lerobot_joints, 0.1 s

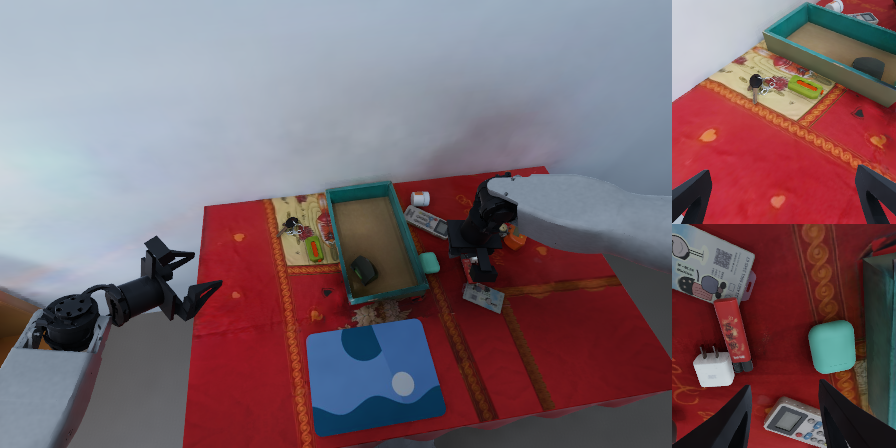R joints -58 -61 88 103 37 32 64, 489 -272 98, 1 0 -100, 16 99 1, 41. L joints -19 39 7 -113 17 25 47, 478 278 188, 55 -67 -50, -77 -63 1, 89. Torso joints -249. Base. Head -8 56. Camera 171 53 775, 54 -7 -84, -13 -99 -1
{"right_j1.pos": -58.2, "right_j2.pos": -61.1, "right_j3.pos": 88.1, "right_j4.pos": 103.3, "right_j5.pos": 37.4, "right_j6.pos": 31.5, "right_j7.pos": 63.5, "right_grip.pos": 46, "left_j1.pos": -18.7, "left_j2.pos": 38.7, "left_j3.pos": 6.9, "left_j4.pos": -112.6, "left_j5.pos": 17.2, "left_j6.pos": 25.1, "left_j7.pos": 47.3, "left_grip.pos": 99, "t1.pos": -248.9, "forward.pos": 0.0, "left.pos": 0.0, "turn_left.pos": 0.0, "pan.pos": -8.2, "tilt.pos": 56.0}

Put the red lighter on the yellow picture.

{"right_j1.pos": -57.7, "right_j2.pos": -63.6, "right_j3.pos": 88.6, "right_j4.pos": 103.9, "right_j5.pos": 40.9, "right_j6.pos": 35.6, "right_j7.pos": 59.5, "right_grip.pos": 47, "left_j1.pos": -18.7, "left_j2.pos": 38.7, "left_j3.pos": 6.9, "left_j4.pos": -112.6, "left_j5.pos": 17.2, "left_j6.pos": 25.1, "left_j7.pos": 47.3, "left_grip.pos": 99, "t1.pos": -248.9, "forward.pos": 0.0, "left.pos": 0.0, "turn_left.pos": 0.0, "pan.pos": -8.2, "tilt.pos": 56.0}
